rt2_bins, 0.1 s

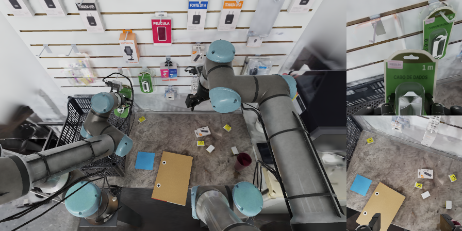R 340 -151 526, 12 4 -99, 31 -95 0, 88. L 497 238 384, 66 1 -75, -18 -97 -16, 46. Camera -128 -32 1162, 55 0 -83, 0 -100 0

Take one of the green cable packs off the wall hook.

0 128 128 128 128 128 128 0 114 117 119 153 137 102 240
